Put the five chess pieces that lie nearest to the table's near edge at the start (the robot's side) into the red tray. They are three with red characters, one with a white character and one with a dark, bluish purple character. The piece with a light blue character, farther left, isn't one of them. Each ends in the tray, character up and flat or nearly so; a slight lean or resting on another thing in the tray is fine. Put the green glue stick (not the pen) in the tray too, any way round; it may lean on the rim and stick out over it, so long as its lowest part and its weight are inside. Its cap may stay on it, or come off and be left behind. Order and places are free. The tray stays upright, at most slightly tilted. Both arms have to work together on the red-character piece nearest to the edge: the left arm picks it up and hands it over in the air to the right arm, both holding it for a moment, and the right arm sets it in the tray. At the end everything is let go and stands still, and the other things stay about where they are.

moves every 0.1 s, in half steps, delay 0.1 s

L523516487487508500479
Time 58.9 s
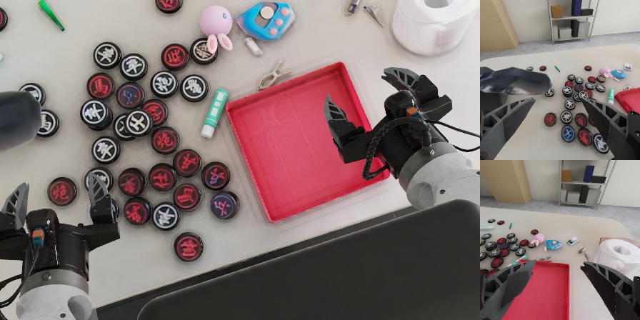C581 R534722306463556574590500544080e586639200 L437724275485558580599504516079e458639159

L547532473474516502480
L535520482483512501490
L535520484485512501500
L547532473474516502500
L535520484483512501500
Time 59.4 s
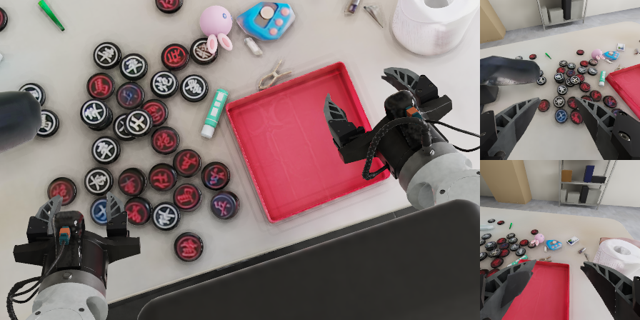C581 R534722306463556574590500544080e586639200 L445731269492572569600507504059e456638159

L535518488485512499500
L545532477476518503500
L535520488485512501500
L533520488485512499500
L544532474474516502500
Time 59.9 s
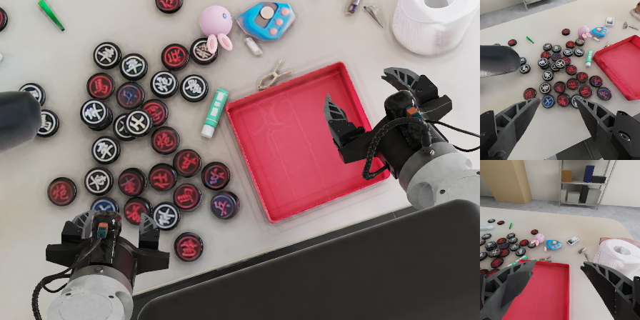C581 R534722306463556574590500544080e586639200 L455737264499582557599508491059e454640161

L532522485483512501500
L535522490485512499500
L543536476474518502500
L534524486483512501500
L528522492487510502500
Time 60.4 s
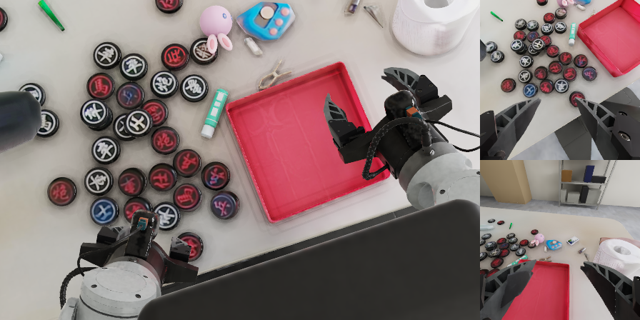C581 R534722306463556574590500544080e586639200 L465745258504592539597505477059e452644165

L531530483482512503500
L535526488484512499500
L519514494490508499500
L513514498493506502500
L512518495491506501500
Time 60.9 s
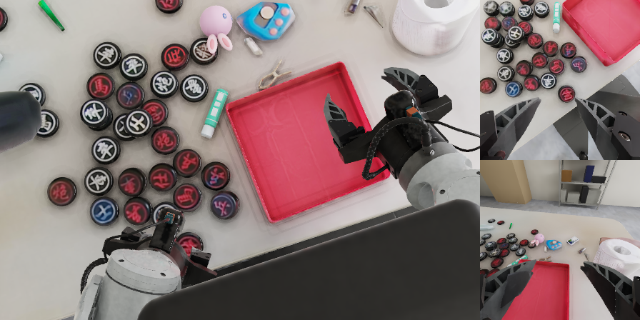C581 R534722306463556574590500544080e586639200 L471750255506596527595503468059e451648171

L514518496489506501500
L509514499491506501500
L511510499496504501500
L507510498496504501500e510506507
L507510498496504501500
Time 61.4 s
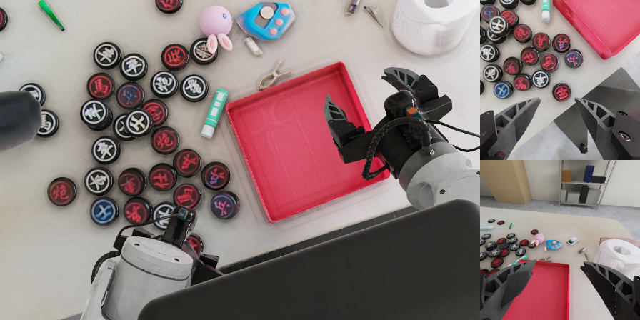C581 R534722306463556574590500544080e586639200 L474754254506598520593501464059e451651175

L506510500496502501500
L507510498494502500500
L506506500
hold
hold
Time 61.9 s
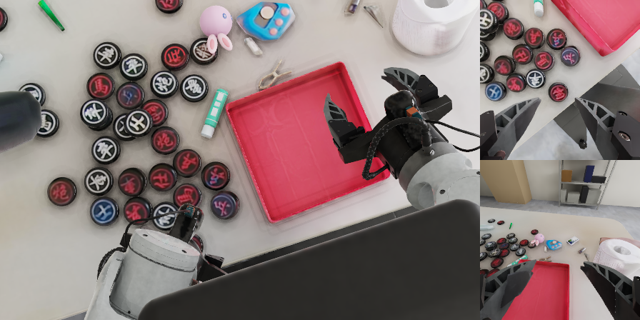C581 R534722306463556574590500544080e586639201 L475756253506598516592500462059e453652177

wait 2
L501524503
L501548504
R483506482504484499487 L501544504
R464510463509470497487 L498532506
R461518452508464494493 L500520506
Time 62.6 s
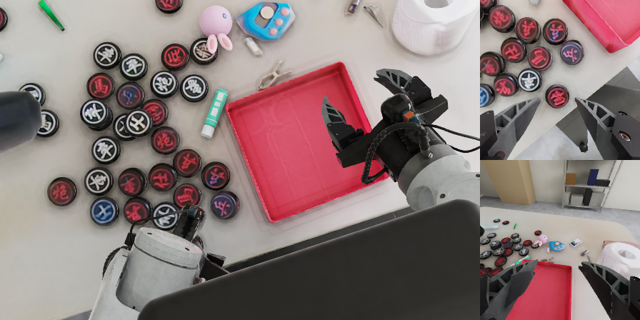C581 R531722304458554573586498551071e588639201 L476764254507599516592500462059e454654180

R459518451508464496500 L499512504
R460518454510464495500 L501506503502500501472
R458518455510464495500 L499502502502500501472
R455518456509464497500 L503472509502494492486
R457518459509464497500 L507444517507488485490
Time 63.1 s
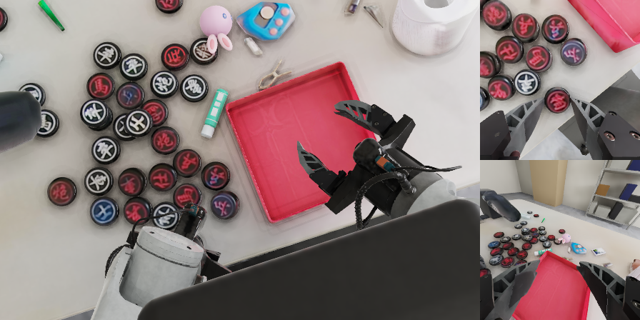C581 R520726292438550561565489575067e593638206 L476765255508598516593499462042e455655181

R456520461509464497500 L510440533511484480490e511486472
R455518462509464497500 L517450537510480476490e521492481
R452520466510464495500 L518454548512478475490
R452520468510464495500 L519458550512478475490
R472510483507480498500 L509476530507486485490
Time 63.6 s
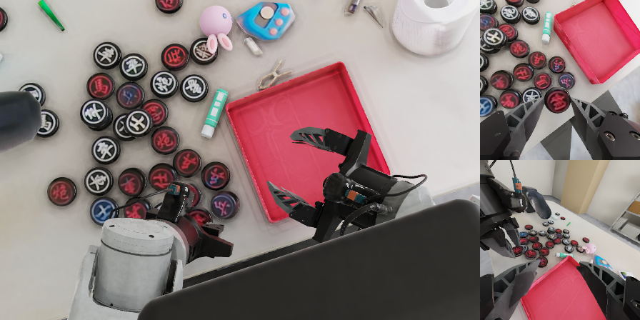C581 R508730281422548541536480591067e595642214 L481752264524593527596483477042e458653177

R476510488506482500500 L510480526504488487490
R469516484507476498500 L515476532506486481490
R468514488505478497500 L514474536507488483490
R483506494503488499500 L504486520504492493490
R486508498504490499500 L505488518504494493490
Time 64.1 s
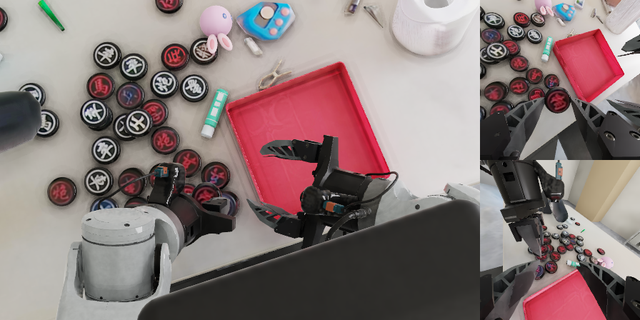C581 R500733278417547529519475595067e593646219 L484747271532588535595471486042e461653178

R484510497505488497500 L506486519505492491490
R484508499503490499500 L506488519505492491490
R484506499502492501500 L505490516504494493490
R488508498503492499500 L503492511504496495490
R488506498503492499500 L503492511504496495490
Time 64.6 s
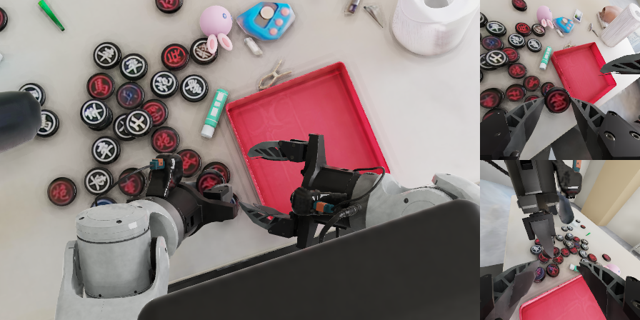C581 R497735277415547523510471595067e592648223 L486744276536585539593465490042e463653179

R490504499502494501500 L503492511502496494490
R490504499502494501500 L505494510502496494490
R490506499501494498500 L503494511502496494490
R492502499 L502496507
R496500499 L499498504
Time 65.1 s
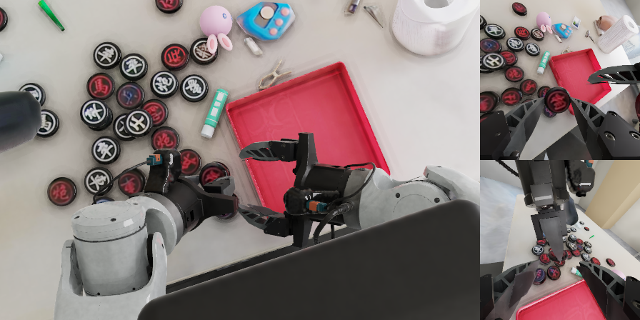C581 R495736277414547520505470595067e590649225 L487742278539582542592461492042e464654179

hold
hold
R482508503500500500495
R469514505500500500495
R468514507
R475512505
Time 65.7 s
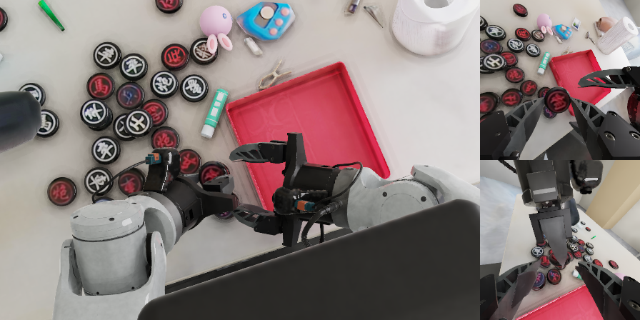C581 R491738277414547519505470595063e588651226 L487742278539582542592461492042e464654179

R482510505
R489506503
R491506503
R491506503
R488506505
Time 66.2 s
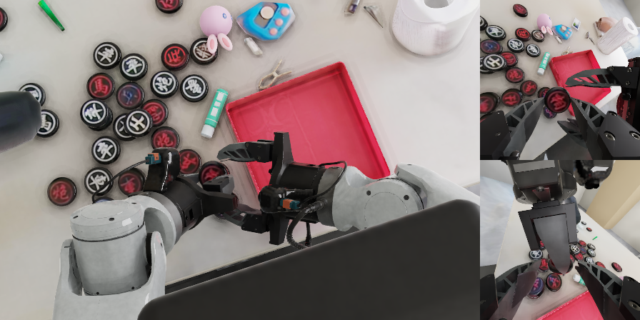C581 R487740278414547519505470595063e584653227 L487742278539582542592461492042e464654179

R490506505
R491506503
R491506503
R495504503500500500469
R499502502500500500469
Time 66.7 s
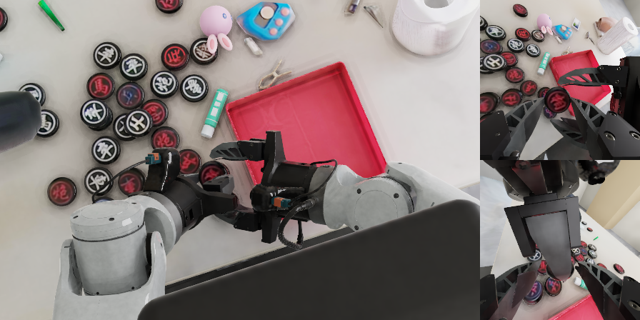C581 R485741278414547519505470595056e582654228 L487742278539582542592461492042e464654179

R500502500500500500483
R501502498500500500490
R501502498500500500490
R501500498500500500490
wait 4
L500500500499500502514
L500500500499500502514
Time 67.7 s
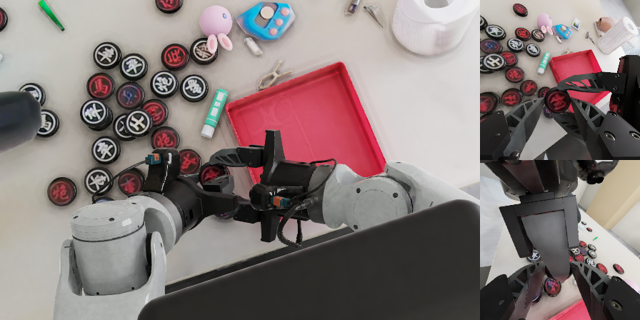C581 R485741279414547519505470595043e582654228 L487742278539582542592461492044e464654179

L500500500500500500510
hold
hold
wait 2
R503508503 L493488496
R506514506 L488476492
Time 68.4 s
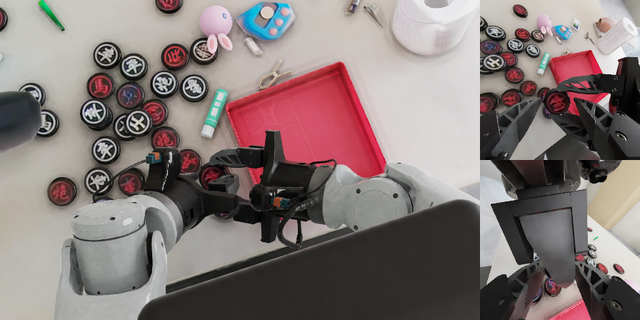C581 R485742278414547519505470595043e582654228 L487742278539582542592461492055e464653179

R535510509496506501490 L469476486499500504500
R559500513491510503490 L452482478498502508500
R560502509491508501490 L458486480498502508500
R553514517491512503490 L475510486496502513500
R552524527486516504490 L487532487494504519500
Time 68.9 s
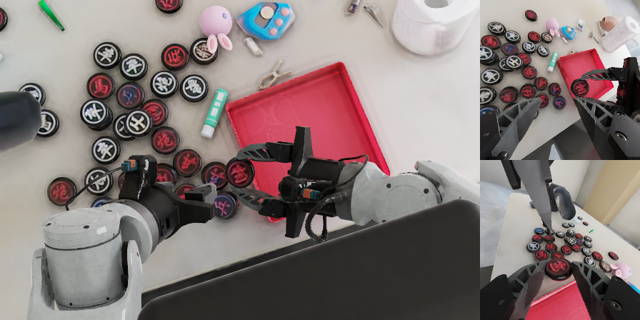C581 R495743281414546522512476596043e585653228 L478738274534585540594466492055e461652175

R564538531483518501490 L492540487491504520500
R538520525491510501490 L497522495494502513500
R537526522491510501490 L501524498494504513500
R545532529488516505490 L497536497494504519500
R556542535484520503490 L499542496493504521500
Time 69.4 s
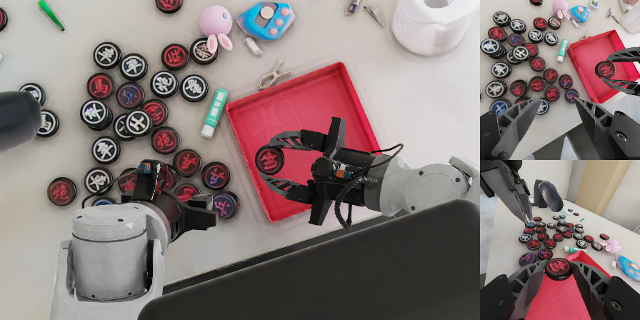C581 R506749287416546528525488596043e584654231 L475746271520592533598482491055e462653178

R532526523491512503490 L503526499494504511500
R527532521491510501490 L501532503493504515500
R531546522486516504490 L496550505491506527500
R525536521491512503490 L508538502492506518500
R507522511 L506514502496502505500
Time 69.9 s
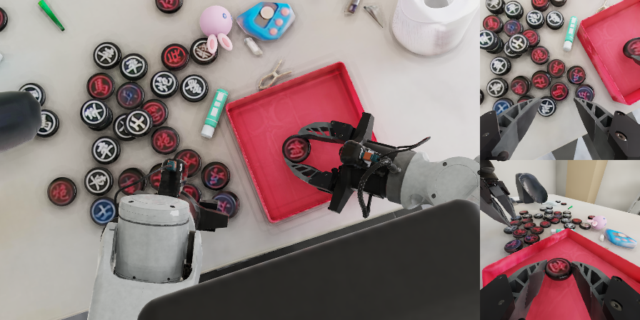C581 R516759292418547533537499593043e579657237 L475757271505596526599499487055e466655184

R498516508 L499500504
R499512502
R497506501
R497502501500500500514
R497500501500500500512
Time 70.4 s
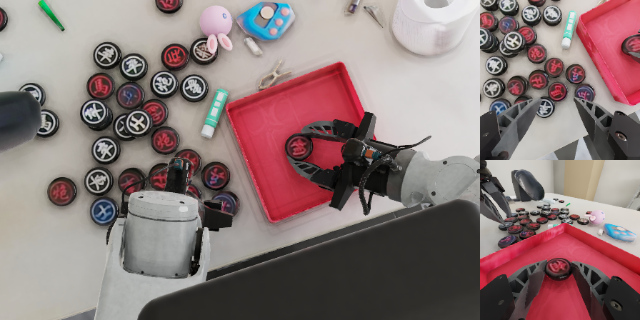C581 R517762293418547534538500592044e576658241 L475758271503597525599500487055e467656185

R498500499500500500507
hold
hold
hold
R516476503
R532450506
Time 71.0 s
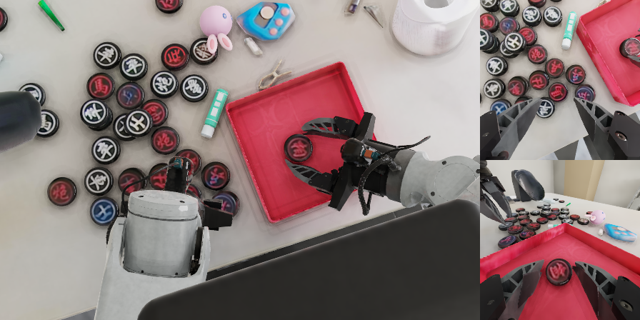C581 R516761293418547534538500592054e577657240 L475757271503597525599500487055e467656185

R541450505
R547460503500500500525 Le513498500
R557462506500500500525 Le515498501
R566462509501500498513 L503502497
R543476503
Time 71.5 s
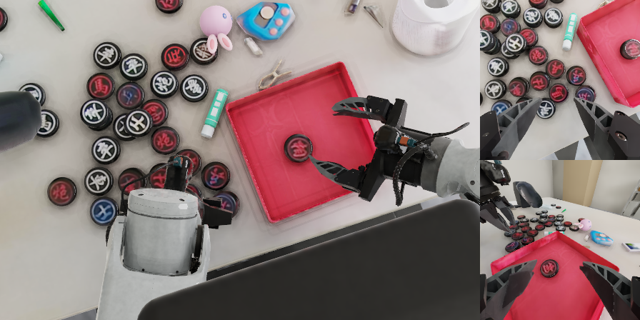C581 R527750296418546534539500592077e589652234 L475757272503597526599500487055e468656186

R543478503
R554470507
R566468511
R544478506
R535482503
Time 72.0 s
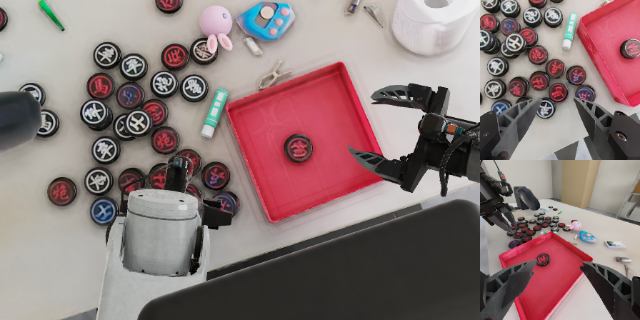C581 R539743298419547534539500592078e598646232 L475757271503597526599500487055e469656185

R534480505
R534482505 Le515498501
R528486505 Le517498499
R522488503
R518490504
